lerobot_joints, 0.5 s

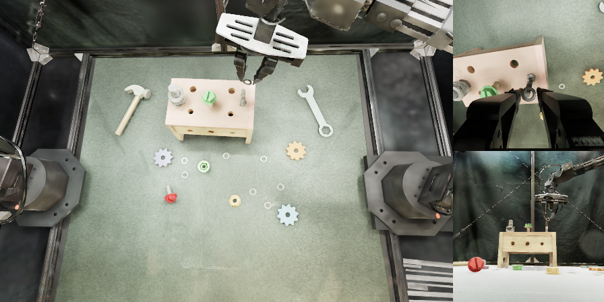R joints -32 13 -12 7 84 73, 207 -66 213, -8 17 -98, -23 -96 -14, 18. L joints -7 -50 34 3 96 -5, 0 335 260, -1 -20 -98, 100 -1 -1, 49. Camera -58 -45 645, 25 5 -97, 2 -100 -5
{"right_j1.pos": -31.8, "right_j2.pos": 13.3, "right_j3.pos": -12.5, "right_j4.pos": 7.3, "right_j5.pos": 83.7, "right_j6.pos": 73.3, "right_grip.pos": 31, "left_j1.pos": -7.4, "left_j2.pos": -49.8, "left_j3.pos": 33.7, "left_j4.pos": 3.4, "left_j5.pos": 96.0, "left_j6.pos": -4.7, "left_grip.pos": 84}

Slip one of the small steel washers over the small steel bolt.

{"right_j1.pos": -30.9, "right_j2.pos": 14.3, "right_j3.pos": -12.5, "right_j4.pos": 7.1, "right_j5.pos": 83.7, "right_j6.pos": 73.3, "right_grip.pos": 7, "left_j1.pos": -7.4, "left_j2.pos": -49.8, "left_j3.pos": 33.7, "left_j4.pos": 3.4, "left_j5.pos": 96.0, "left_j6.pos": -4.7, "left_grip.pos": 85}
